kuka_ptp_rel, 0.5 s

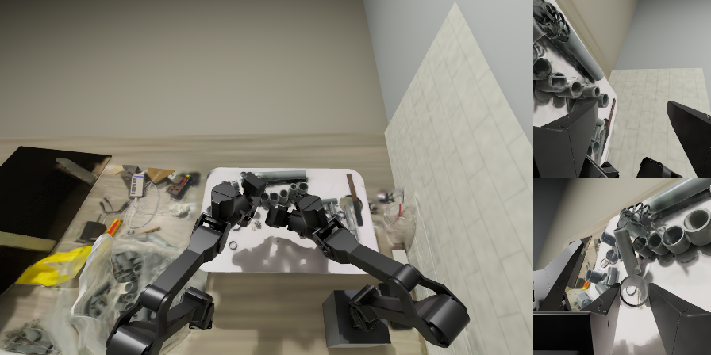R joints 37 72 30 10 -8 49, 275 8 114, 59 62 -51, 15 -71 -69, 23. L joints -23 63 32 11 13 -78, 319 53 182, 75 -57 -34, 20 -30 93, 62. Camera -114 30 914, 54 1 -84, 0 -100 -2

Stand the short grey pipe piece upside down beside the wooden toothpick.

R: PTP_REL {A1 -4.32, A2 -6.20, A3 -4.62, A4 4.12, A5 -3.13, A6 16.26}
R: GRIP(18.6)
L: PTP_REL {A1 -2.21, A2 -0.64, A3 -3.87, A4 5.28, A5 1.76, A6 -8.38}
